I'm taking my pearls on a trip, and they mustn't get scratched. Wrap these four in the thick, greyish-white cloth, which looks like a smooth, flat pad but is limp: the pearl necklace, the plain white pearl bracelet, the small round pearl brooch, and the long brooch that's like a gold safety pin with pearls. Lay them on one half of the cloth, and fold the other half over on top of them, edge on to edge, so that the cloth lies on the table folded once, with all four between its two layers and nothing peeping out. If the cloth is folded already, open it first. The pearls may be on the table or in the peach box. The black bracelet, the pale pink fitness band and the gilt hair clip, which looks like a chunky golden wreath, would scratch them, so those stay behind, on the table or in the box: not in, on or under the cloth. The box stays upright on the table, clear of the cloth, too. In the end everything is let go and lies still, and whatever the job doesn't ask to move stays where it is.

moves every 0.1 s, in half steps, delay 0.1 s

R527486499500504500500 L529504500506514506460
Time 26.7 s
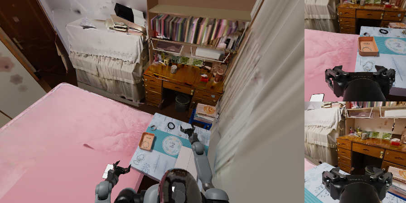C548 R574785428486528595599498515102e593780268 L435788339526561575595496470102e429733192

R554472497502508501500 L557506497511528512460
R589452496504514501500 L589512491514542519460
R606444495502518501500e547486495 L606514491516550523460e442468515
R616438494502520501500e553484499 L619512489517554521469e435476527
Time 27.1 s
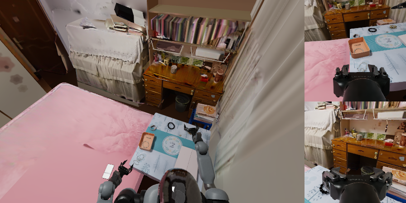C548 R589778427494528596600501506102e597779268 L451790338538557573583513446049e422730194

R616432494504518498500 L616512490519554522481
R610436496506516499500 L615512492519554522494
R610436496504518501500 L617510493521554523500
R589450496502514501500 L614508493521554523500
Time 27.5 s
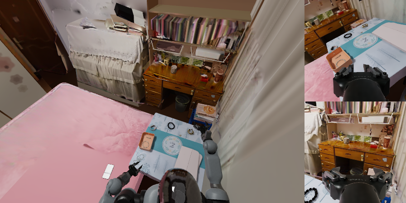C548 R611766426506526596600500494102e604776268 L474793337555556562552535422031e409730205

R569456497504510501500e538484504 L615508492520554520500
R537476498503506499500e538484496 L617508493520554520500
R513492499 L614512491519554522500
R493502500 L611512491520554525500
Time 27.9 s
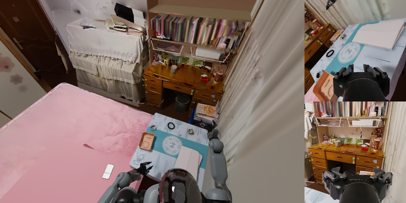C548 R620761426510524596599501489102e609774269 L498795335567558546512553416031e398738225

L611512491521554523500
Re528488494 L613512492521554523500
Re533484493 L611514494521554523500
L613510495519552522500
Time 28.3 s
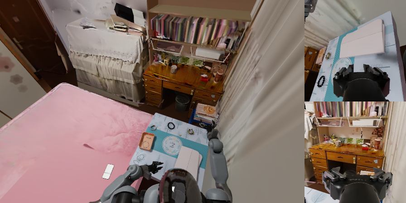C548 R620761426510524596599500489102e611773268 L523798333570566526465564431031e402755255

L611512494519552522500
L611512494521554523500
Re535482494 L609514495520554525500
Re542478494 L610514496521554523500
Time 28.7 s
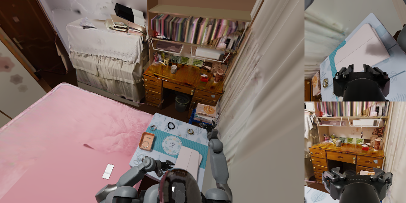C548 R620761426510524597599501489102e613772268 L543800332566574511436563457031e418767278

L608516496521552523500
L606520495520552525500
L606520498521552526500e616464648
Re537478495 L605520500521552526500e616442648
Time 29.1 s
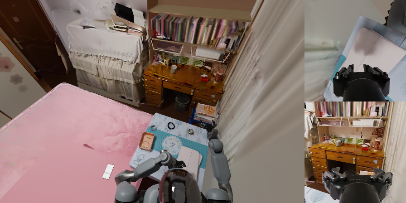C548 R620761426510524596599501489102e618769267 L569802330553585499415553501031e446767306

Re542474494 L598522504520552528500
L578520501516540523500
L554518504512528518500e576440566
L523514505506512509500e530456546
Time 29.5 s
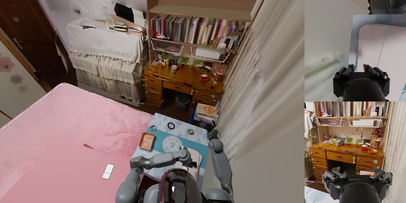C548 R620761426510524596599500489102e621768267 L584805328541591495413541528031e462759322

Re523484498 L504506512
Re522486500 L495508504
L499502502
R500500500 L500500500
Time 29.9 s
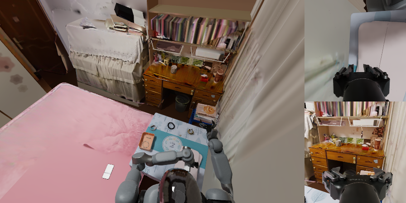C548 R619761426510524596599501489102e621767267 L584805330540591496413540529031e465755327

R500500500
hold
hold
L509532497502500501500
L519562493505500503500
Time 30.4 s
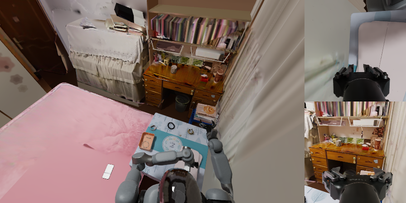C548 R619761426510524596599500489102e621767267 L585807331540591497413539530031e466755327

L521580485504500505500e520494506
L520576487504498505500e521488511
L510552499
L507530500
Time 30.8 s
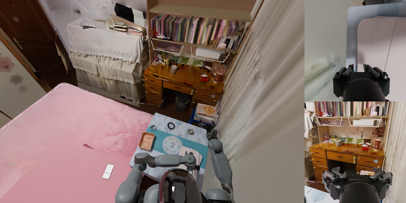C548 R619761426510524596599500489102e622767267 L589820328538593500412536530031e469754327

L506516502
L504512501
L502508501500502500487
L499508502500502500487
